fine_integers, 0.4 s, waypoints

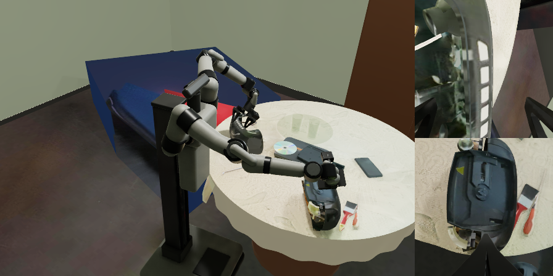R 638 0 239, -14 56 -82, 90 42 14, 0. L 81 424 129, -28 -58 -77, -59 -53 61, 89. Base. Camera 713 -1230 1241, -37 74 -56, 89 45 0
63801,-32,23885,-13757,-22634,-5904,0,8101,42384,12889,22792,-8989,-625,8943,0,0,0

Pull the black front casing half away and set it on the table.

63801,-32,23885,-13758,-22626,-5900,0,9777,44105,18615,22836,-8942,-634,8969,-1,0,5
